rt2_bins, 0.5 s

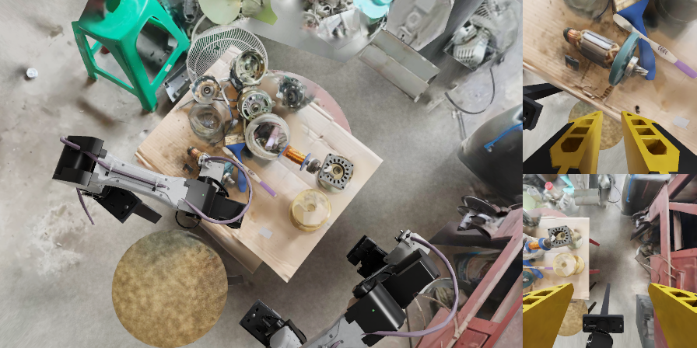R 276 -355 295, 45 1 -89, 1 -100 -1, 94. L 159 55 91, 21 17 -96, 49 -87 -5, 22. Camera 90 -172 1304, 16 13 -98, 63 -77 0

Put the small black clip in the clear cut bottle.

0 128 128 128 128 128 128 0 124 117 118 129 129 133 195
